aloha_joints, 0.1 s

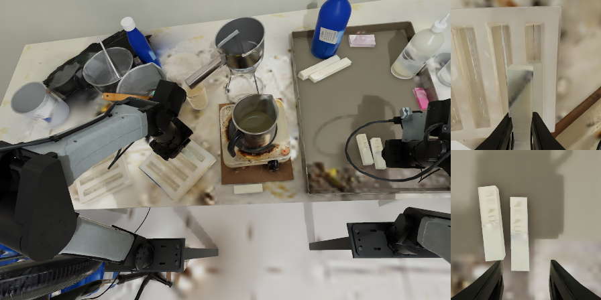R joints -12 63 22 -27 -3 -10, 209 -360 77, 37 -5 -93, -9 -100 2, 42. L joints -19 95 56 -44 -5 -66, 284 212 96, 14 4 -99, 69 -72 7, 18. Camera -8 8 727, 39 10 -92, -5 -99 -14
[-0.338, 1.664, 0.974, -0.763, -0.092, -1.146, 0.18, -0.218, 1.106, 0.387, -0.476, -0.047, -0.169, 0.43]

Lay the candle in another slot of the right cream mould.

[-0.339, 1.698, 0.932, -0.746, -0.153, -1.195, 0.04, -0.223, 1.120, 0.359, -0.480, -0.065, -0.176, 0.43]
